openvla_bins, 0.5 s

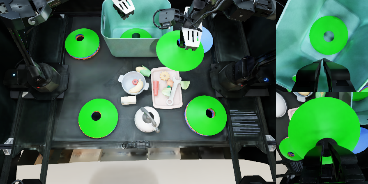R 167 -179 628, -12 29 95, 10 -95 30, 7. L -66 -343 750, 8 24 97, 53 81 -25, 0. Camera 814, 1 -31 -95

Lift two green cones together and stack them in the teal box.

100 89 140 129 134 147 183 87 126 110 130 120 99 0
